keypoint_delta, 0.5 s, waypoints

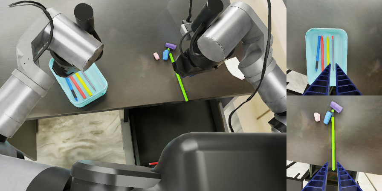R 177 782 381, -13 98 18, 96 8 28, 22. L -130 759 389, -9 94 32, 81 -12 58, 14. Camera 1160, 6 93 37, 100 -6 0

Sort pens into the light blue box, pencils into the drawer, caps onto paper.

R493556510505501501497500498 L500500500504500503497501497
